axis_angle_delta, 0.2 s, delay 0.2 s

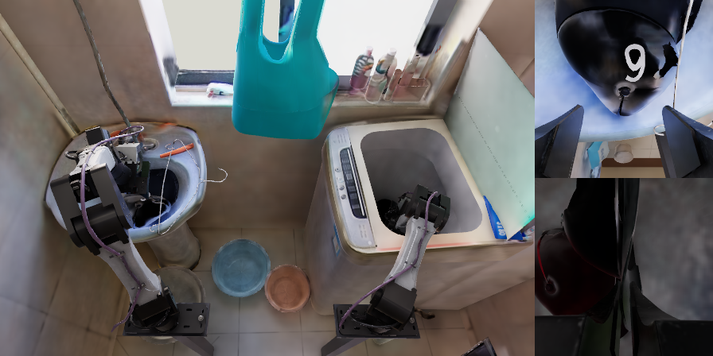R 429 -504 474, 61 -23 -76, -40 -91 -5, 8. L 351 433 830, 33 1 -94, 1 -100 0, 82. Camera -160 24 1664, 57 -1 -82, 1 -100 1

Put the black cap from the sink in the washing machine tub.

right position: -0.9 -0.3 -1.0; rotation: -0.60 0.62 -0.50 3.3; gripper: 0.0
left position: 0.0 0.0 0.0; gripper: 8.1
